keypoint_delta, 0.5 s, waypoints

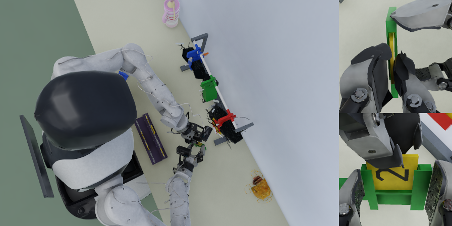R 158 1238 151, 45 15 88, 83 -42 -36, 60. L 148 1221 167, 53 76 -39, -46 -13 -88, 2. Camera 1330, 1 97 25, 100 -1 0

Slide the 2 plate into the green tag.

R499499502532481486463515516 L498497501494497489507500513
